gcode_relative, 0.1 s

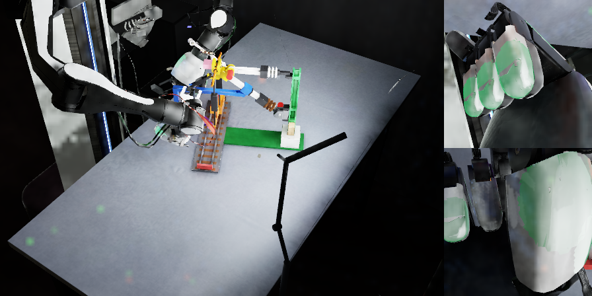R 287 21 88, -3 95 -33, 59 28 76, 11, tips 34 90 71, 35 54 74, 22 75 8, 38 73 -4, 53 71 -16. L 186 157 49, -57 33 -76, -10 -94 -33, 33, tips 26 -103 79, 26 -43 81, 19 -74 16, 36 -73 4, 52 -73 -7. Camera 999 -866 1044, -40 59 -70, 83 56 0

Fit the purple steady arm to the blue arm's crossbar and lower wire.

T1 G91 G1 X-0.6 Y1.0 Z0.1 A0.2 B0.0 C0.0 S0.0
T2 G91 G1 X0.0 Y0.0 Z0.0 A0.0 B0.0 C0.0 S39.3
